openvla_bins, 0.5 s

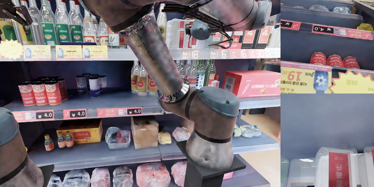R 310 -328 788, 12 10 99, -99 -4 12, 51. L -496 -232 551, -13 70 70, -96 7 -26, 88. Camera 30, 0 -94 -33

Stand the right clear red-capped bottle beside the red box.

198 129 77 129 150 136 33 128 128 128 128 128 128 255
